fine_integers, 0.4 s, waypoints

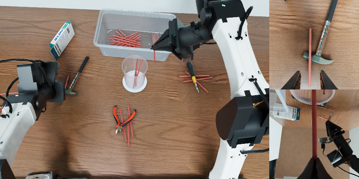R 404 -52 266, 0 82 -58, -100 -4 -7, 3. L 332 282 106, 57 -1 -82, 0 -100 1, 23. Camera 1 -2 858, 40 1 -91, 4 -100 0
40380,-5178,26638,-16974,15676,8077,317,33178,28203,10568,29844,31,9386,2336

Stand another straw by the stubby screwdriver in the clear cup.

39294,346,27020,-16779,15280,9888,0,31557,28373,7962,30199,-336,8425,2428
